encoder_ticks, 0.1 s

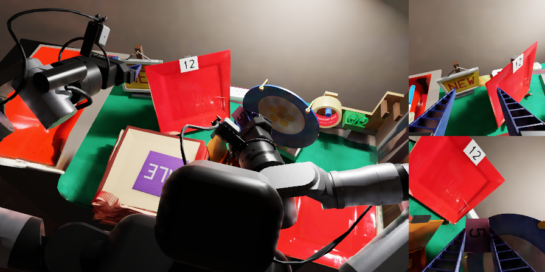R joints -110 -66 84 -146 -25 75 -34, 434 -14 196, 86 43 -28, 49 -51 71, 39. L joints -101 117 -67 -125 84 45 48, 468 299 290, 89 -16 -43, -18 -98 0, 69. Camera -76 -40 843, 55 13 -83, 24 -97 0
801,1294,2998,384,1760,2907,1659,39,904,3383,1290,626,3009,2565,2599,69

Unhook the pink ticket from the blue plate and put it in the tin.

819,1389,2983,401,1721,3039,1748,1,904,3383,1290,627,3009,2565,2599,70
